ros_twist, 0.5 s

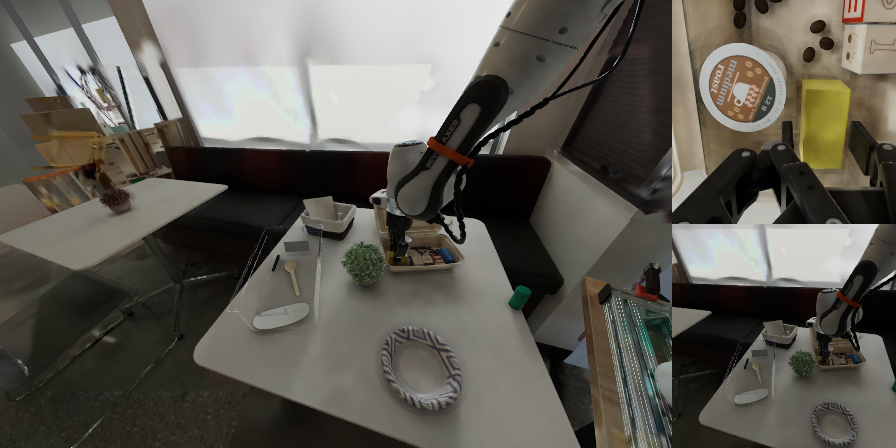R 550 -107 36, 1 0 -100, -65 76 0, 45. Camera 334 401 518, 56 -62 -56, -77 -63 -7

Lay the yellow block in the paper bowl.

twist: {linear: {x: 0.000, y: 0.000, z: 0.000}, angular: {x: -0.01, y: 0.00, z: -0.01}}
gripper: {position: 0.000}
